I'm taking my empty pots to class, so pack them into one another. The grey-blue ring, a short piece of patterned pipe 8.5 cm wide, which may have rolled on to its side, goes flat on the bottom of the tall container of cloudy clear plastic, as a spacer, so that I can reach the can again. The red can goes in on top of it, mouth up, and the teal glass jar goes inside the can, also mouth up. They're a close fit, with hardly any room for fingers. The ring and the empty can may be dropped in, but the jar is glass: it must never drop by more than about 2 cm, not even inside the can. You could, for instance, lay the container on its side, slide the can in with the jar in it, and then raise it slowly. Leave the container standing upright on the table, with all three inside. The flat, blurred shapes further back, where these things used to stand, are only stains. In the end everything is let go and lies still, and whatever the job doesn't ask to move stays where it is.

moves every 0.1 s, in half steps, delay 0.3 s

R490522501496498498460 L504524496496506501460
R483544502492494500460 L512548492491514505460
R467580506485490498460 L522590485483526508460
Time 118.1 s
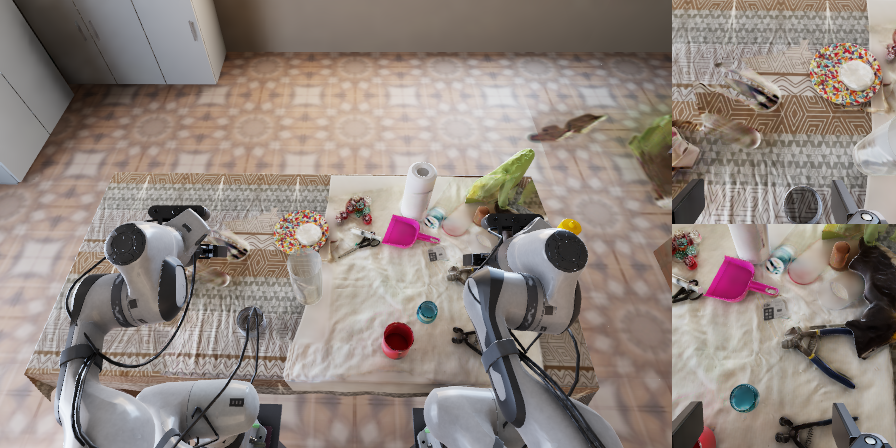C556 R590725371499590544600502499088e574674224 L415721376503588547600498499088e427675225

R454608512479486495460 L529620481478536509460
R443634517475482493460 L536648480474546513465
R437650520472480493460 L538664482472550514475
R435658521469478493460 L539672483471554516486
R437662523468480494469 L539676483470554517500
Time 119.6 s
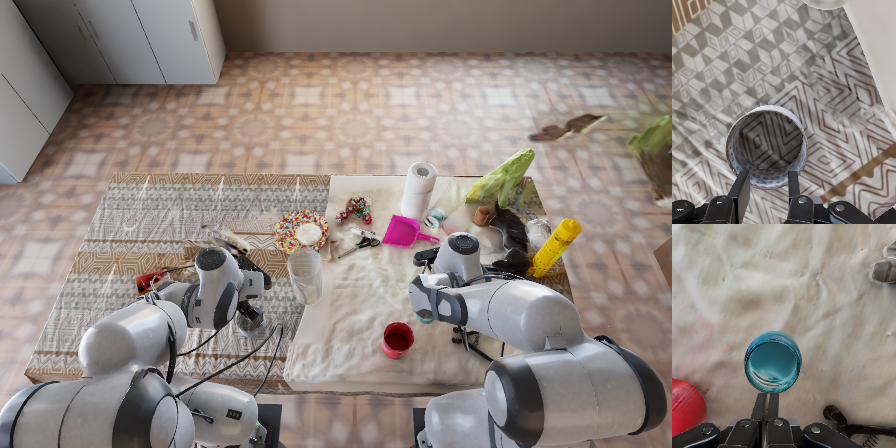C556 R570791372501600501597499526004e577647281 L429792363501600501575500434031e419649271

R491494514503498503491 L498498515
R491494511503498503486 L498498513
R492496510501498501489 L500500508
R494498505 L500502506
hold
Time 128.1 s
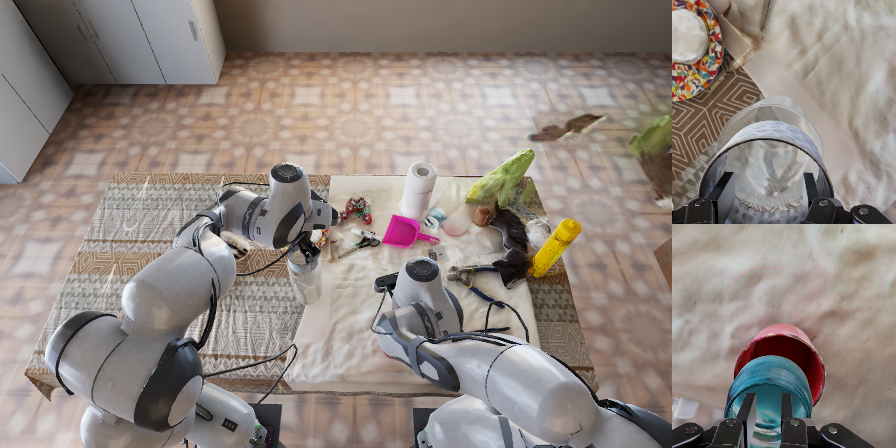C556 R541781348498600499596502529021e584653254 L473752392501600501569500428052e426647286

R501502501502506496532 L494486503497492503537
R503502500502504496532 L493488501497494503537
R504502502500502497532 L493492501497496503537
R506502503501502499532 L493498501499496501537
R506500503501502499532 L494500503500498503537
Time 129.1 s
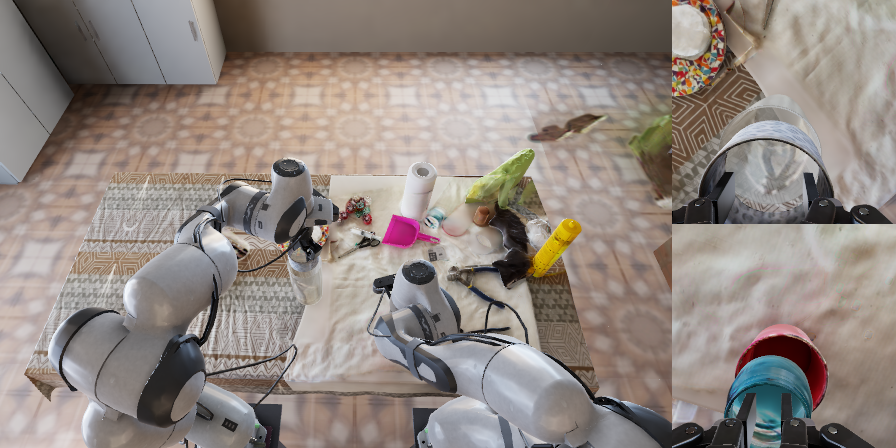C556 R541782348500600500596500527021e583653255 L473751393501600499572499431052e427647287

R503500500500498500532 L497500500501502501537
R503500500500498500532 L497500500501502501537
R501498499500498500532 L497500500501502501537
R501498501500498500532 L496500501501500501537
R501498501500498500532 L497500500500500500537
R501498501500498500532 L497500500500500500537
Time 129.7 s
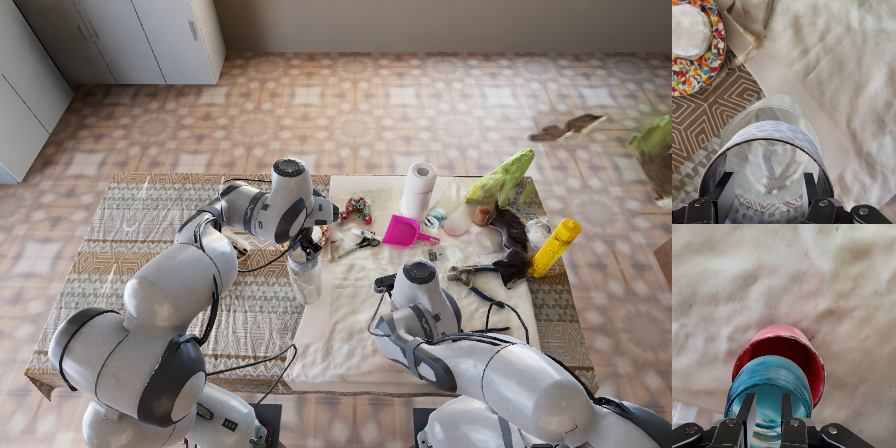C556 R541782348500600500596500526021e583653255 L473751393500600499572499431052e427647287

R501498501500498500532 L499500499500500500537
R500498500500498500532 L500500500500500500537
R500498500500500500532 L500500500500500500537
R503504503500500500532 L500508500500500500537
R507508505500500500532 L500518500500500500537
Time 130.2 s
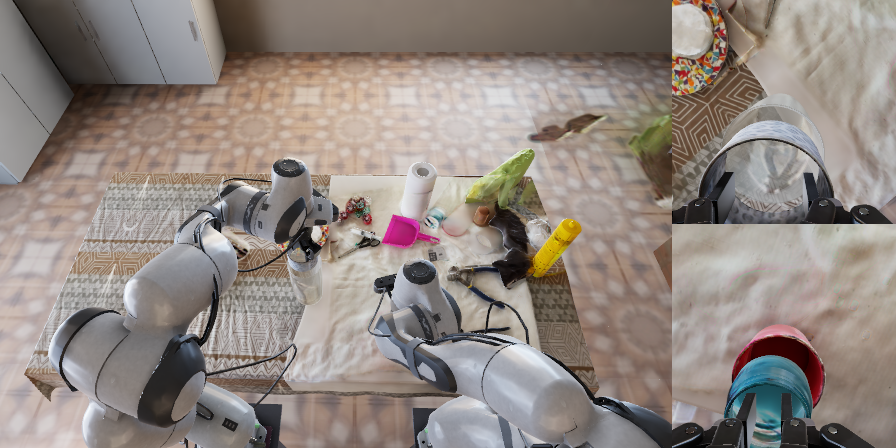C556 R541782348500600500596500527021e583653255 L473751393500600499572500431052e427647288

R507516505500500500532 L500530500500500500537
R507524505500500500532 L500540500500500500537
R504538502499500499532 L501548504503500500537
R501548501497500500532 L503550506503500500537
R500564500497500500532 L503550506503500500537
R500572500497500500532 L504548504503500500537
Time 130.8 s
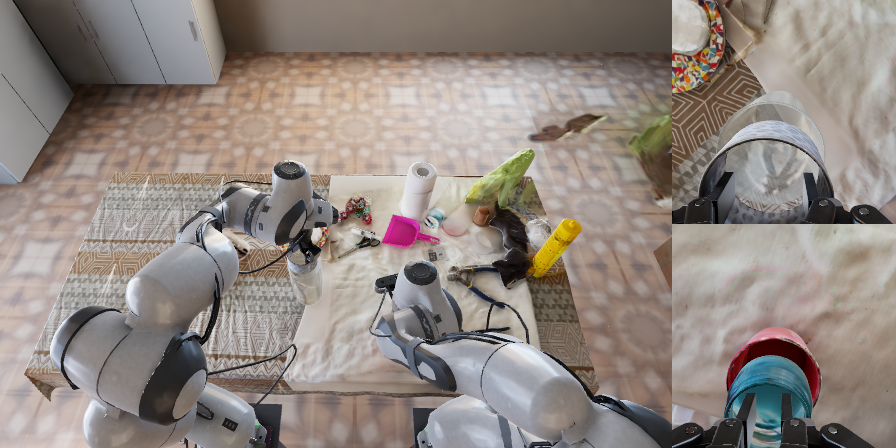C556 R542784349500600501596500528021e582652257 L472754392499600498572499431052e427647289

R499560499497500500532 L503536506501500499537
R497556497496500498532 L501540504501500499537
R496548498497502500532 L501544504501500499537
R493544498497502500532 L501548504501500499537
R493540498499502501532 L501546501501500499537
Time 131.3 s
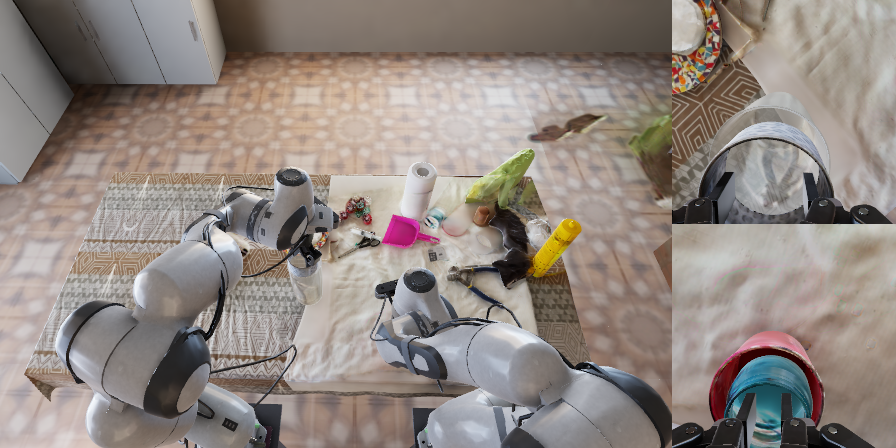C556 R543793349500600501596499528021e578649267 L472758392499600499572500430052e428647291

R492532497499502501532 L501530504501500499537
R492528497497502503532 L503520506503500500537
R492524500497502503532 L503514506504500499537
R492524500498502504532 L503514506504500499537
R492524500499502501532 L503516506504500499537
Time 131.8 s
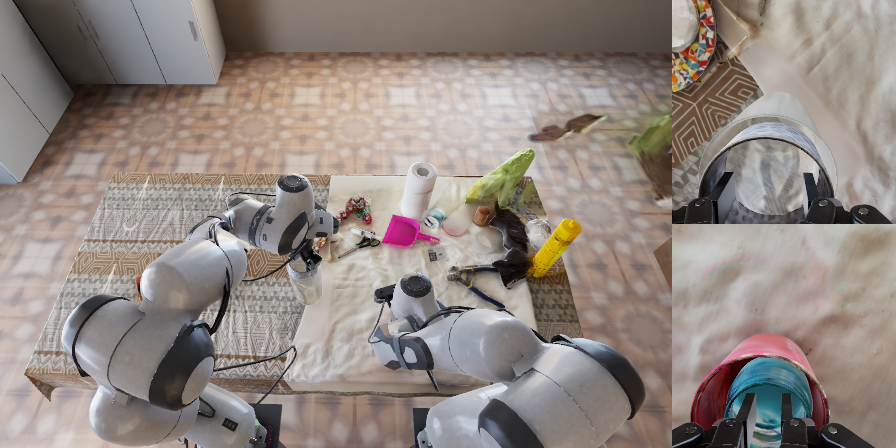C556 R544799349501600501596498529021e572648275 L472764392499600498572499430052e429647293

R490524498499502501532 L501518504503498500537
R490518498499504501532 L501516504501498499537
R490512498497504503532 L501512504501498499537
R490508498497504503532 L503510506503498497537
R490504501500504503532 L504508504504498499537
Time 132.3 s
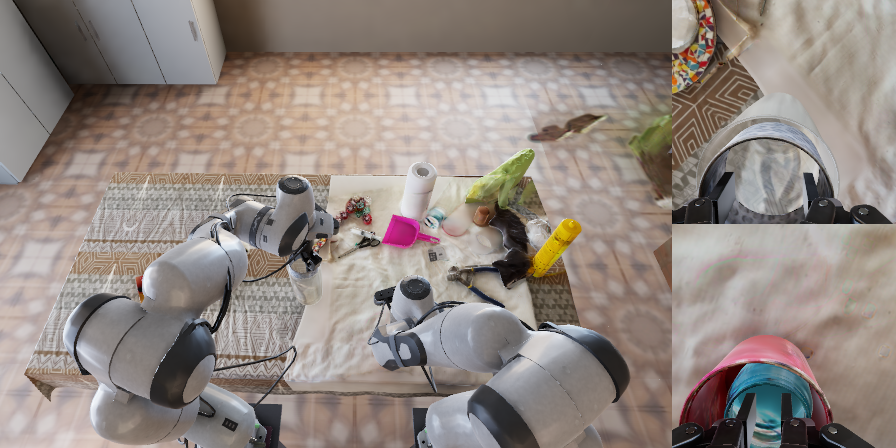C556 R544803349501600501596498529021e570648279 L472766392498600498571500430052e429647293

R490504501500504503532 L504508504504498499537
R490504501500504503532 L503506503501498499537
R490502501499502501532 L501504501501500499537
R493502501499500501532 L501502501500500500537
R496502501499500501532 L500500500500500500537
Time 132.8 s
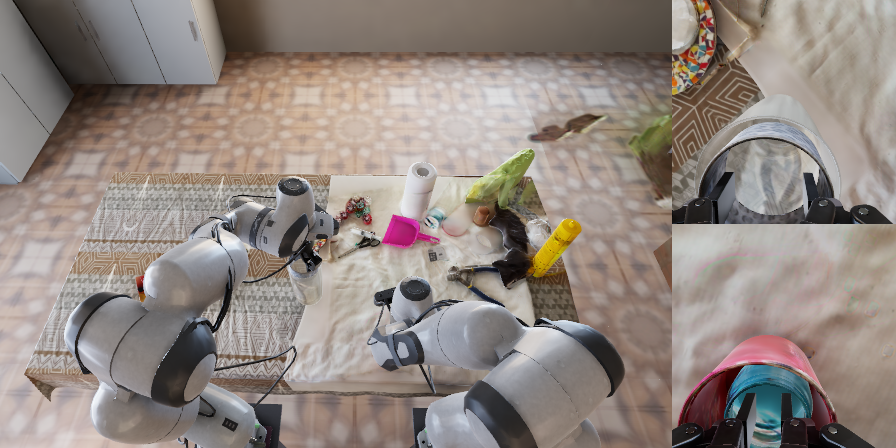C556 R543803348501600500596499528021e569648281 L472766393499600499572500430052e429647294

R500502500499500501532 L500500500500500500537
R501500499500500500532 L500500500500500500537
R501500499500500500532 L500500500500500500537
R500498500500500500532 L500500500500500500537
R500498500500500500532 L500500500500500500537
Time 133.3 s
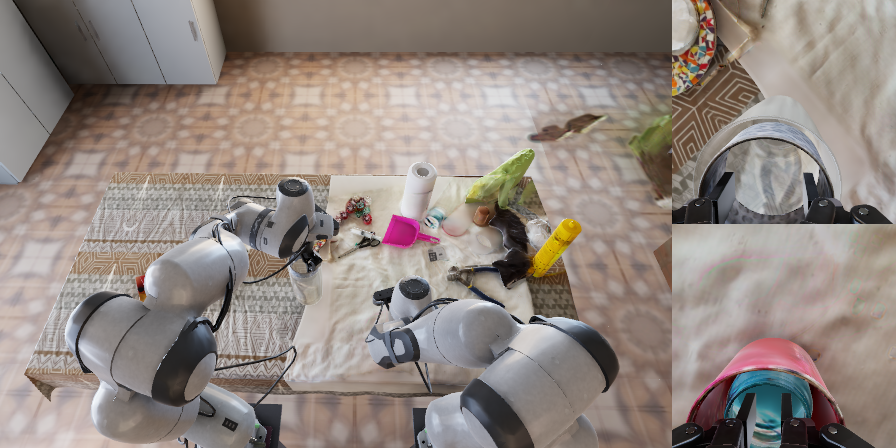C556 R542804349500600500596500528021e568648281 L473767393499600499572500430052e429647294

R500498500500500500532 L500500500500500500479
R500498500500500500532 L500500500500500500479
R501498499500500500532 L500500500500500500479
R501498499500500500532 L500498500
R501498499500500500532
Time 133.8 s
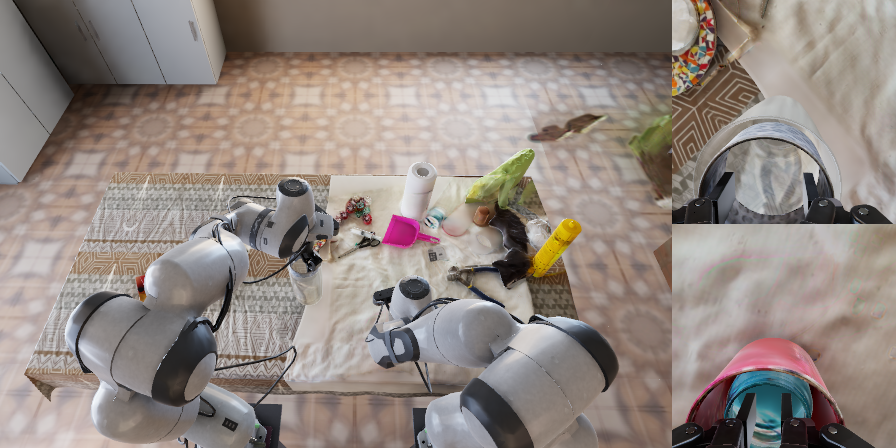C556 R542804349500600500596500528021e568648282 L473767393499600499572500430052e429647294

R501498499500500500532
R501498499500500500532 L500498500500500500486
R501498499500500500532
R501498499500500500532
R501498499500500500532 L500500500
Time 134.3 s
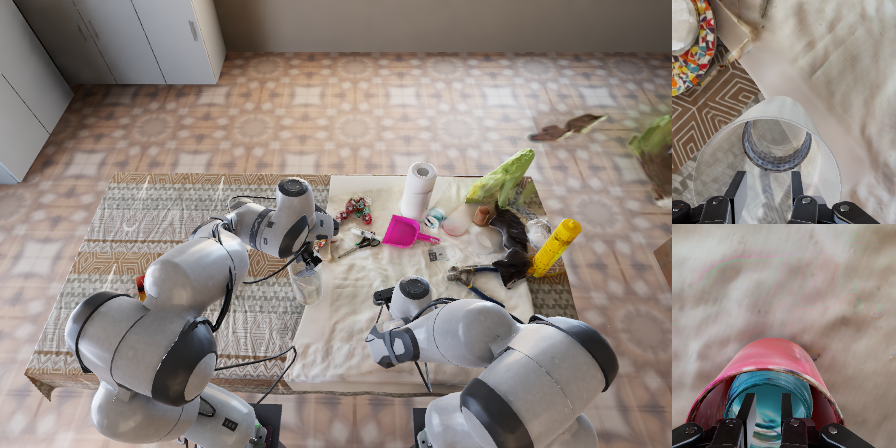C556 R542804349500600500596500528021e568648282 L473767393499600499572500430031e429647294

R501498499500500500532
R501498499500500500532
R501498499500500500532
R501498499500500500484
R501498499500500500484
R501500499500500500484
hold
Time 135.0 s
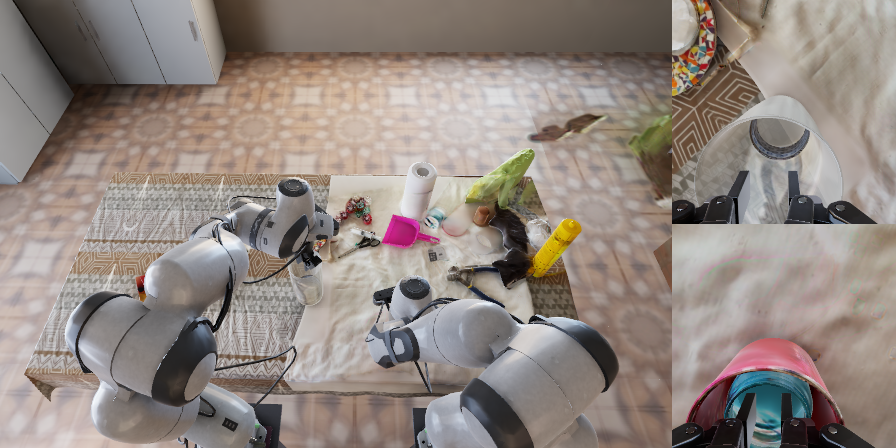C556 R542803349500600500596500528021e568648281 L473767393499600499572500430031e429647294

hold
R502500496499500499486
R500500494
hold
R500500500
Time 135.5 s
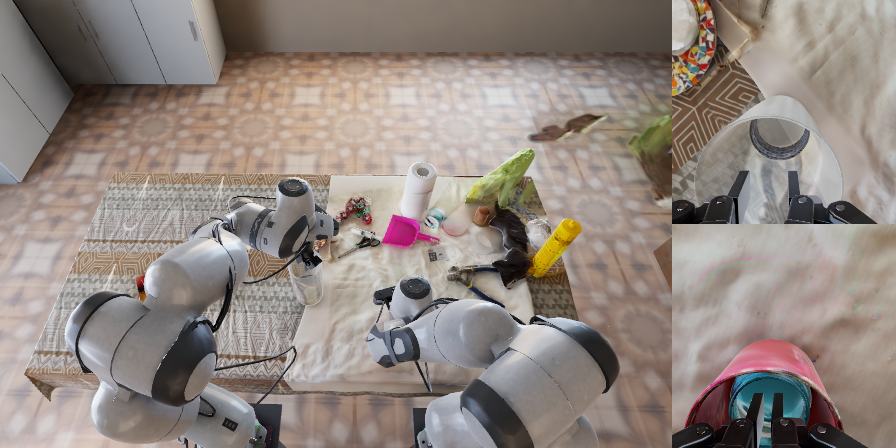C556 R542803349500600500596500528005e568648281 L473767393499600499572500430031e429647294

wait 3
R500500500 L500478500
R500498500 L500456500
L496428501502506496500
R500496500 L490406498500512492500
R499496501 L489420494499512493500
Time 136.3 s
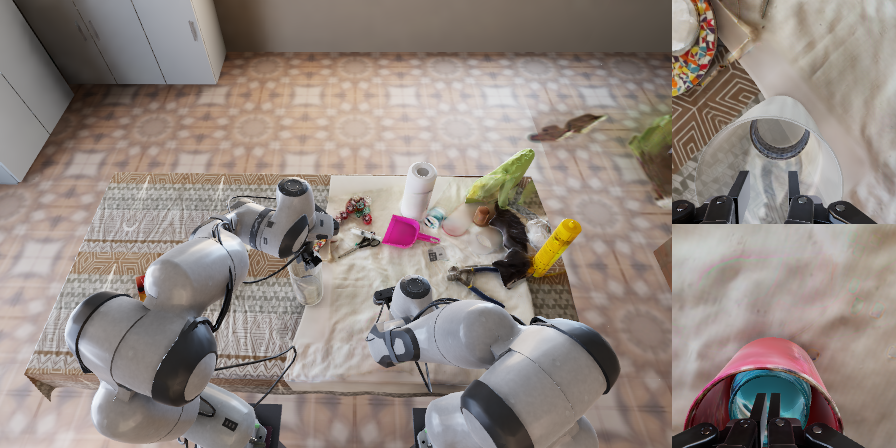C556 R543803349500600499596500528006e568648281 L473766393499600500572500430031e429647293

R499496501 L476428495501522483500
R499496501 L469436496500532473500
R499496501 L453446499502540466500
R499494501 L442454502502544463500
R497494500 L438464500503546462500
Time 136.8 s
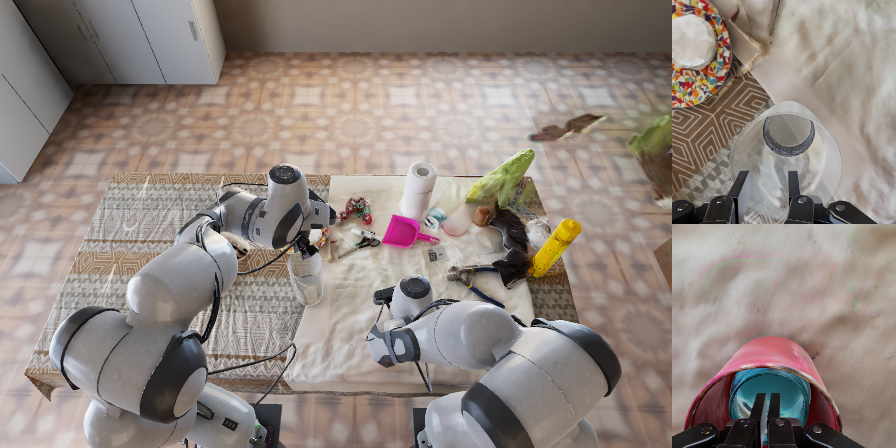C556 R543803349500600499596500528006e568648280 L470753396504600504566500425031e426647287

R497494500 L438472500502548460500
R497494500 L441478500503550459500
R497494500 L443480503505550461500
R497496500 L447476508506550459500
R496496498 L450472513506550459500
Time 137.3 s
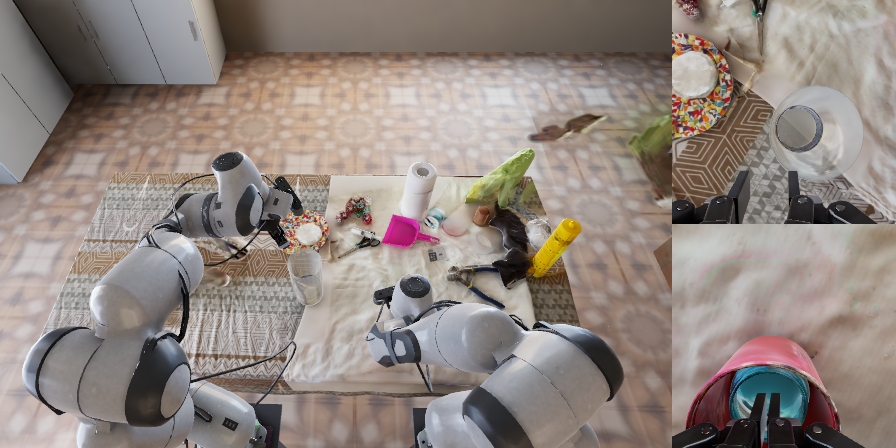C556 R543802349500600499596500528006e568648279 L456747400525597503544491411031e420647284

R496496498 L451472520506550459500
R496496498 L451474526506550459500
R496494498 L450478532507550461500
R496494498 L450480537507550461500
R496494498 L450480540507548464500
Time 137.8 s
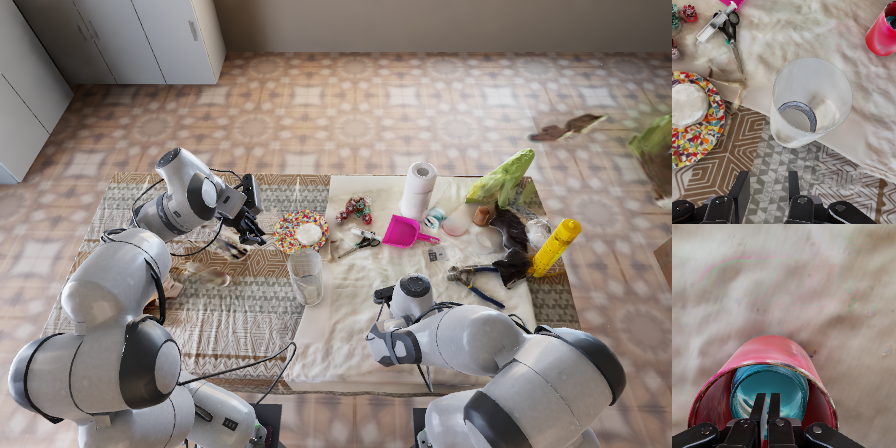C556 R543801349501600499596500528006e568648277 L443743401547588497516489402031e417648288

R496496498 L453482540507546466500
R497496500e492502488 L461486538507538472500
R497498500e492502488 L469488534505532476500
R497498500 L473488530505528479500
L478486526505526479500
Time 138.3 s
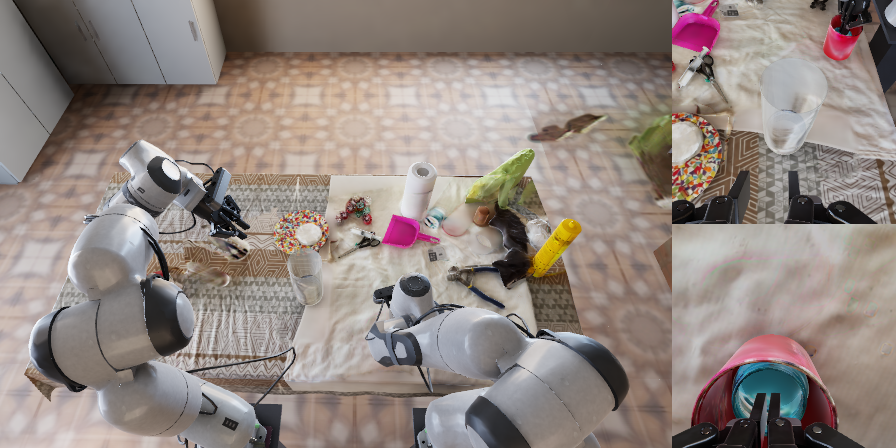C556 R543800349501600500596499528006e568648276 L432740405562577487489492401031e418649302

R503498503 L481486523505522482500
L485486519505518485500
L488486516503516486500
R500498500 L489484515505516485500
L488484516505514485500
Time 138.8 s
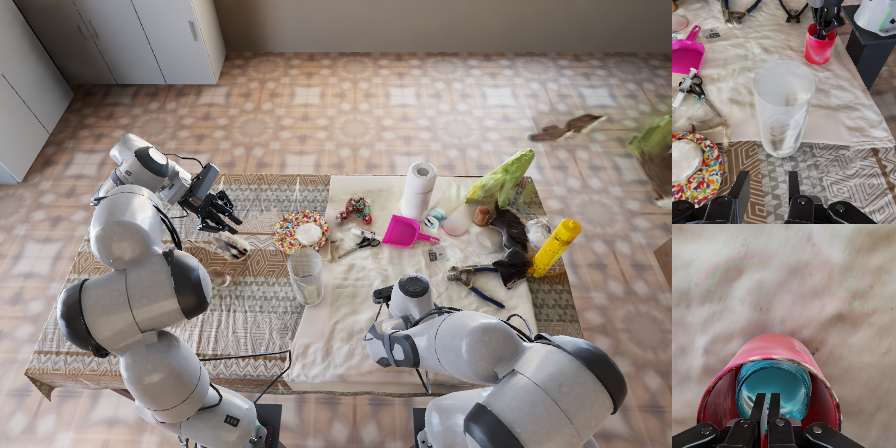C556 R542800348501600500596499527006e568648274 L427740407566572480476495403031e421652315

L488484516505514485500
L494486514505510487500
L498488513505508490500
L504488510503508492500
L505486509503506492500
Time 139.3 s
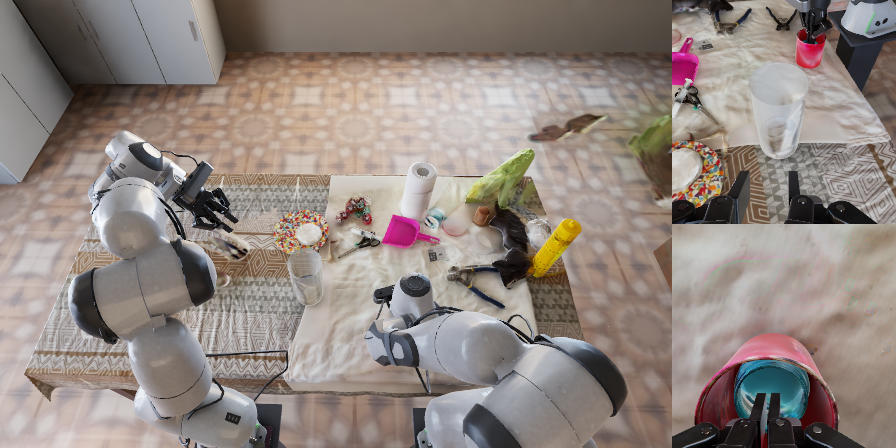C556 R543800348500600500596500528006e567648274 L424739408568569477470497405031e421654320

L505486509503506492500
L504486507503504492500
L503490506503504494500
L501494504
hold
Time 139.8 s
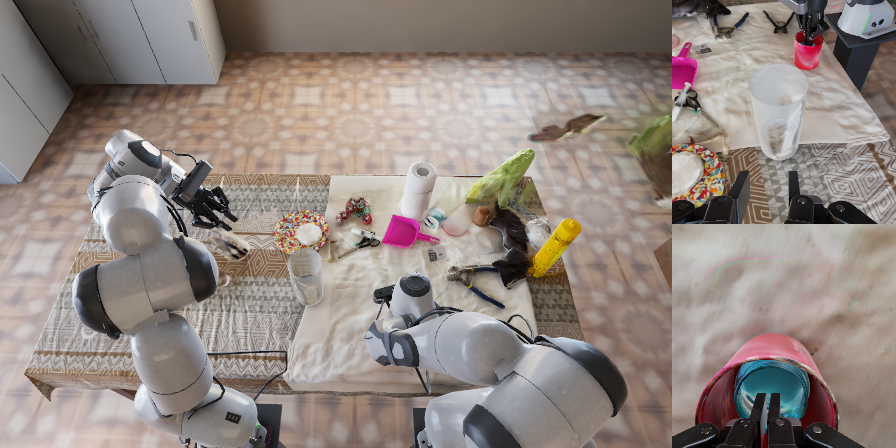C556 R542800348500600500596500528006e567648274 L424738409569568476469498405031e421655322

hold
hold
hold
R499500501501500501540
R499500501501500501540
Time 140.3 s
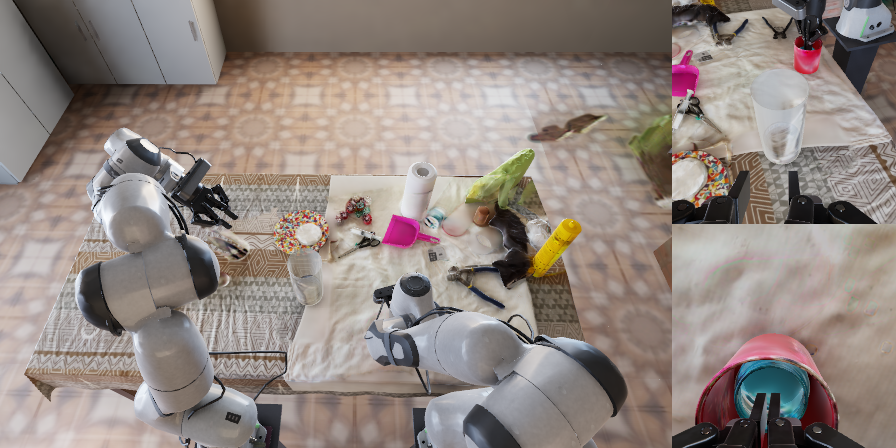C556 R542800348500600500596500528006e567648274 L424737410570567476467500406031e421656324

R500500500501500501540
R500500500501500501540
R500500500501500501540
R500500500500500500538
R500500500500500500529
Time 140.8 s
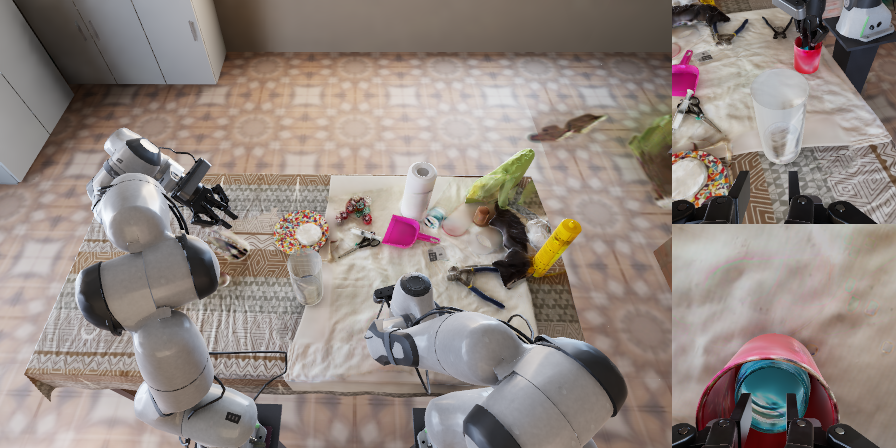C556 R542800348500600499596500528037e568648274 L424737410570567476467500406031e421656324

R500500500500500500523
R500500500500500500522
R500500500500500500522
R500500500500500500522
R500500500500500500522
R500500500500500500522
R500500500500500500522
R500500500500500500522
R500500500501500499522
R500500500501500499522
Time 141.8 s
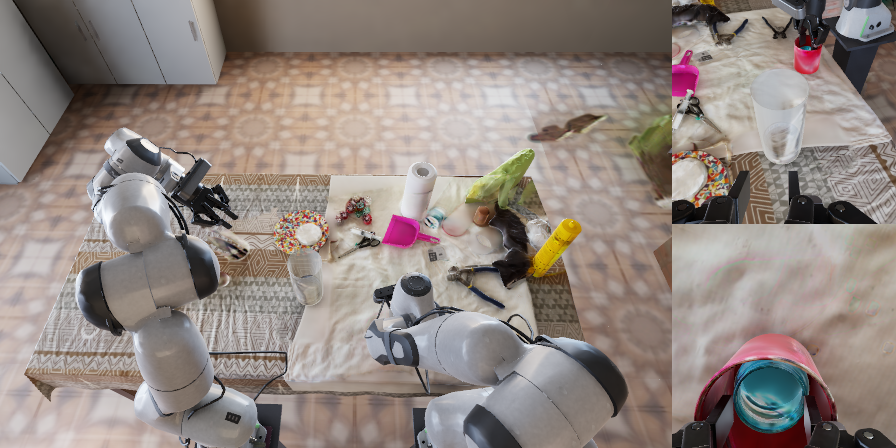C556 R542799349500600500596501528053e568649272 L424737410570567476467500406031e421656324

R501500501501500499522
R501496501501500499522
R501492501501500499522
R503470500501500499522
R501450499500500500522
R501412499500500500522
R501380501501500499522
R501350504503500500522
R504334504504498499522
R508326503506498497522
R510328502506500497522e512570380
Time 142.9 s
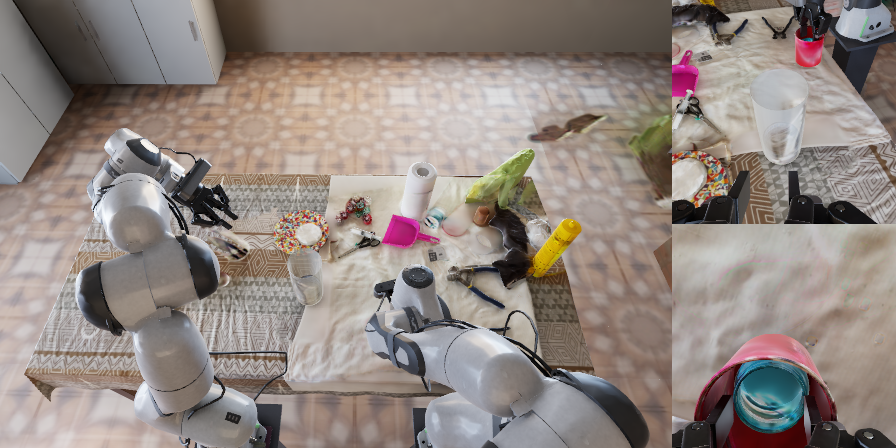C556 R541787348499600497596502527053e571653258 L424738410570567475467500406031e421656324

R501332507504500496522e501550421
R494336514502502496522
R472350534500504494522
R451366550497506494522
R438404562496506493522
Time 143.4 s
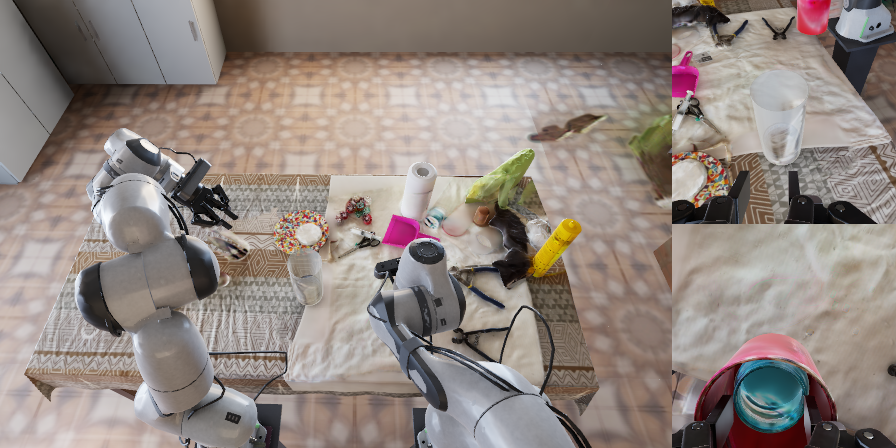C556 R539756348497600501595502530053e575662238 L424737410570567476467500406031e421656323

R429438568493506493522
R426466570492504491522
R445484558490504492522
R443494563490504492522
R439498567492506494522
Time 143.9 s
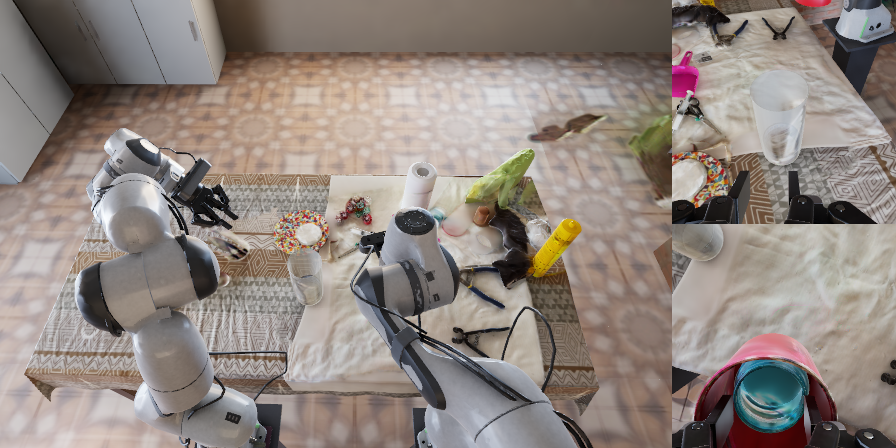C556 R527737355497600504596502530053e573660241 L424737410570567476467500405031e421656323

R427498575495506494522
R439500567496504496522
R434502573499504496522
R431502576499504496522
R421502583500504497522
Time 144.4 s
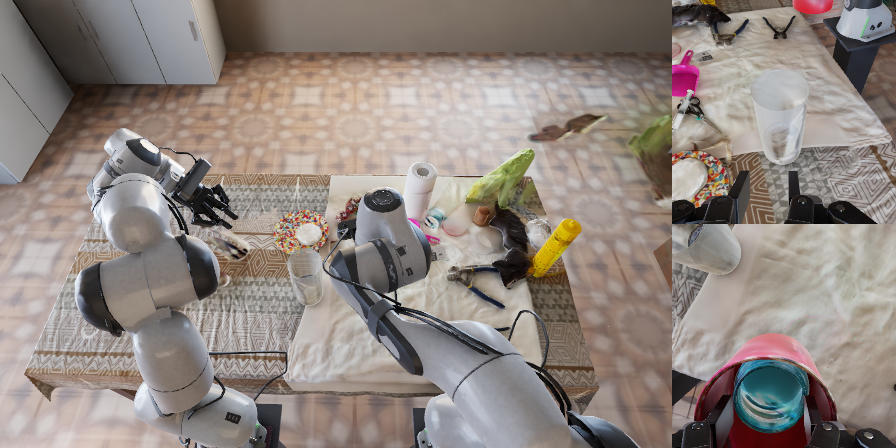C556 R515736361498600500596501529053e569654254 L424737410570567476468500405031e421656323

R435504571499504499522
R429504573499504499522
R427506577499504499522
R417504581499504499522
R430504572500504500522
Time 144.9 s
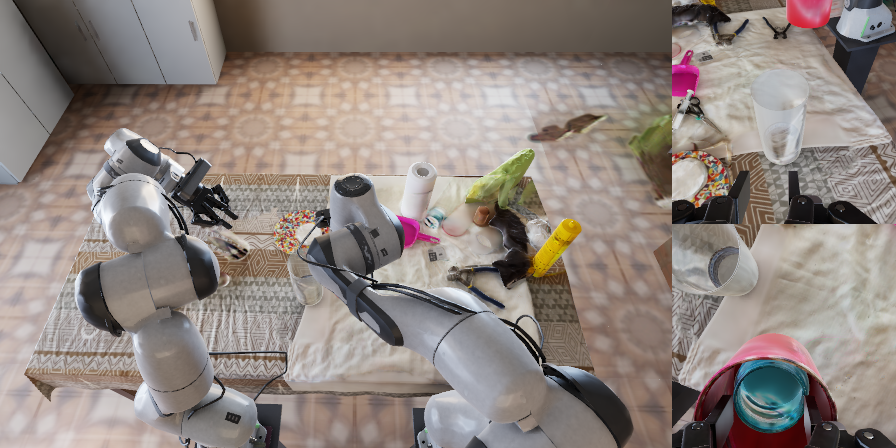C556 R504735369499600500596501530053e566650267 L424737410570567476468500405031e421656323

R426508573499504501522
R424510577499504501522
R414510581499504501522
R427510572499506501522
R428516569497506503522
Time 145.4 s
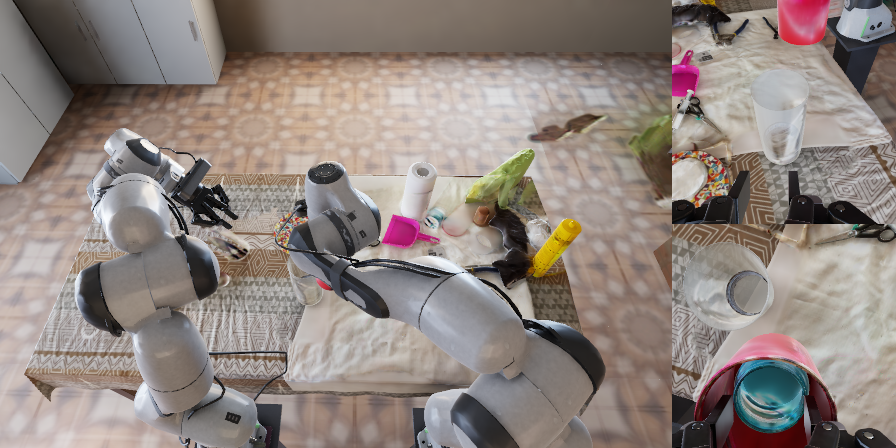C556 R492736377501600501596499530053e563648282 L424737410570567476468500405031e421656323

R435520565497506503522
R439520561497504503522
R444520554498504504522
R451518547498504504522
R460520539500504503522
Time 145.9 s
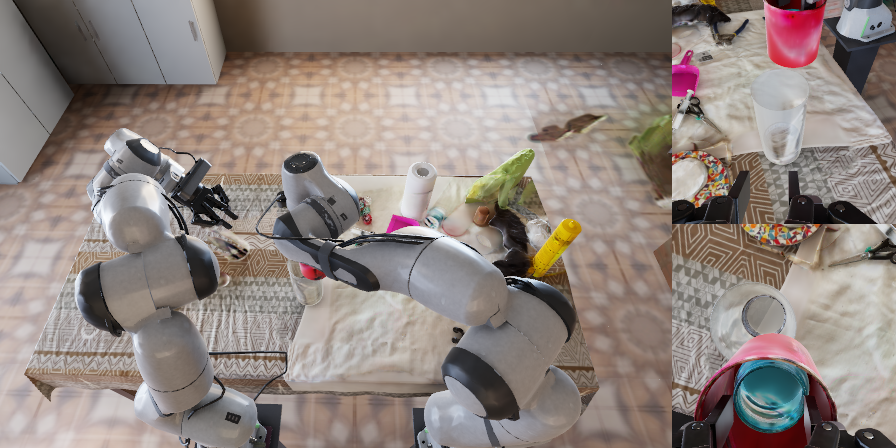C556 R481738385501600501596499529053e562649297 L424737410570567476468500405031e421656323

R467520533500504503522
R472522528500504503522
R475522529500504503522
R476522527500504503522
R477524529500504503522
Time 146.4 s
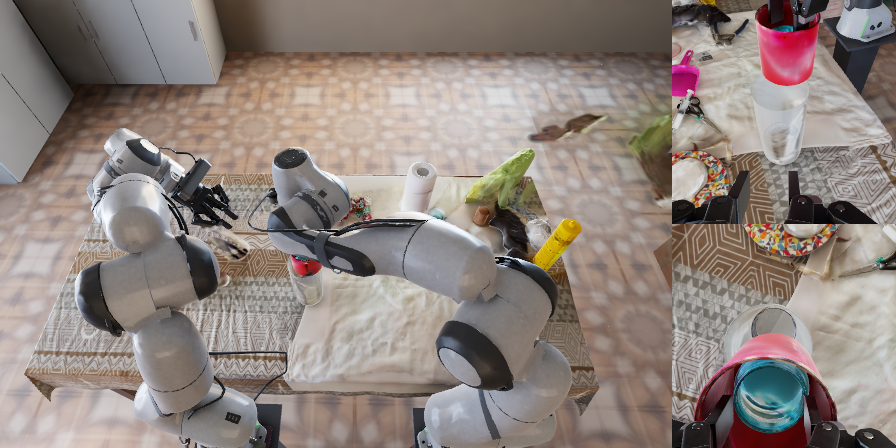C556 R476740389501600500596499529053e561651306 L424737410570567476468500405031e421656323

R479520527501504501522
R480516526501504501522
R482512525503504503522
R483508523501504504522
R488506522501504504522
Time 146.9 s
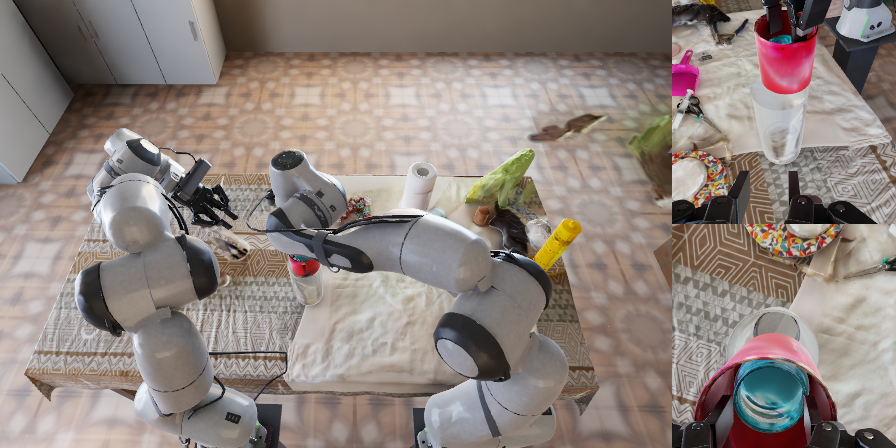C556 R475743390501600499596499529053e560652309 L424737410570567476467500405031e421656323

R488506522500504503522
R489506521500504503522
R491508519501502501522
R491506514501502501522
R495504507500500500522
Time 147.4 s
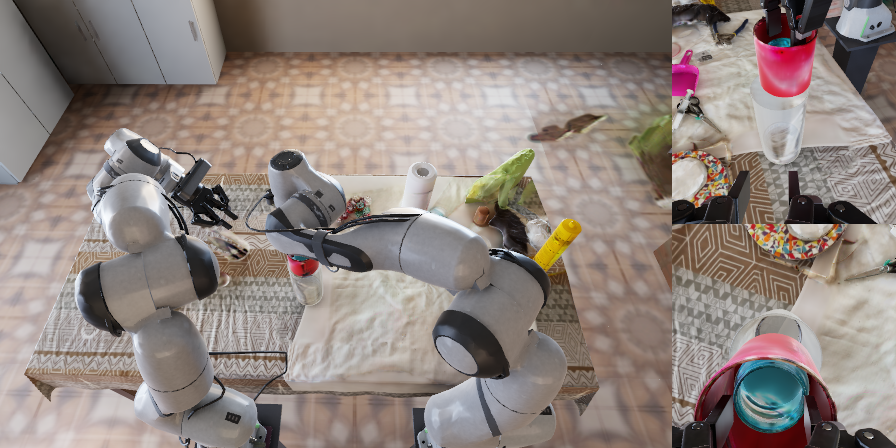C556 R474743391501600500596500528053e560653310 L424737410570567476467500405031e421656323

R499500501500500500522
R501498499500500500522
R503496497500500500522
R503498497500500500522
R506498497500500500522
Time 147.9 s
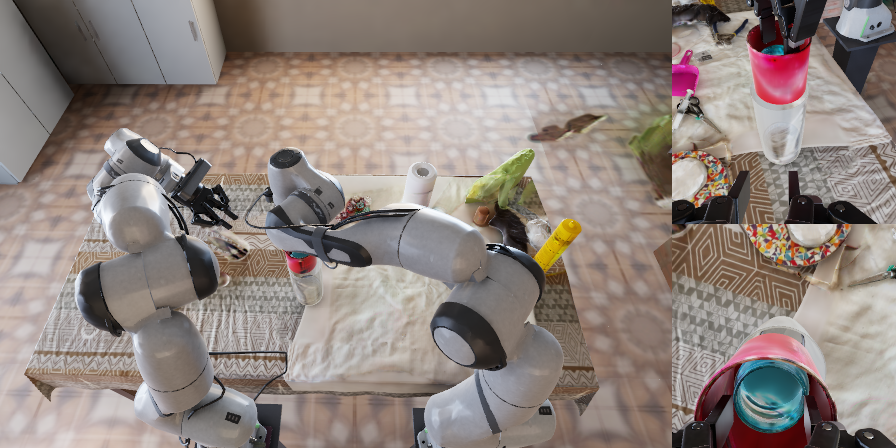C556 R472744393500600500596501527053e560654313 L424737410570567476467500405031e421656323

R506498497500500500522
R506498497500500500522
R506498497500500500522
R506498497500500500522
R504498496500500500522
R504498496500500500522
R503500494500500500522
R503500494500500500522
R503502494500500500522
R502502496500500500522
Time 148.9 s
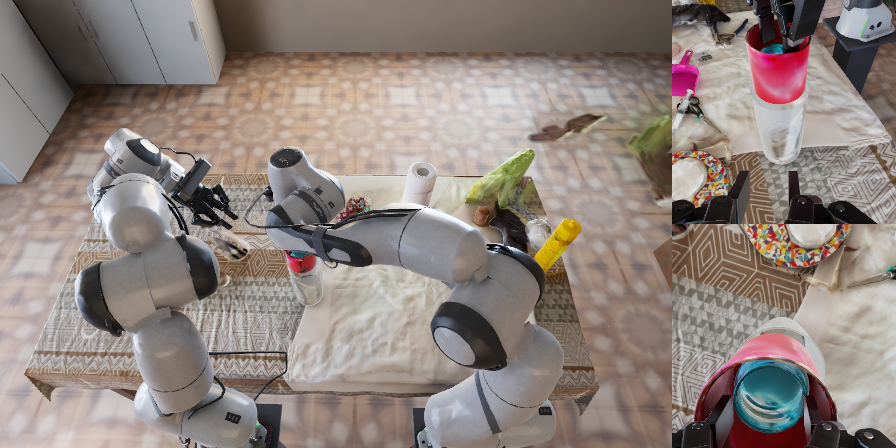C556 R472744393499600500596501527053e560654313 L424737410570567476467500405031e421656323

R500502497500500500522
R499500499500500500522
R499500499499500501522
R497500500499500501522
R499500501500500500522
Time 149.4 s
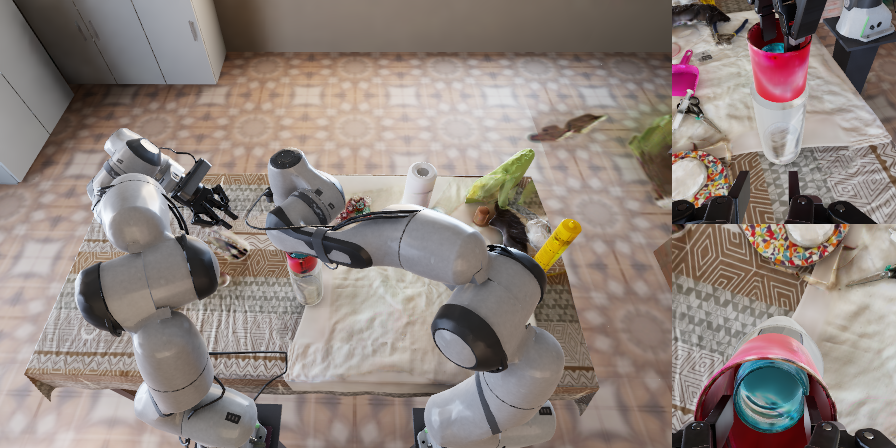C556 R473744392500600500596500527053e560654312 L424737410570567476467500405031e421656323

R500500503500500500522
R500500503500500500522
R506502503500498500522
R510504505500498500522
R510508505500498500522
R508510503500498500522
R504516502500498500522
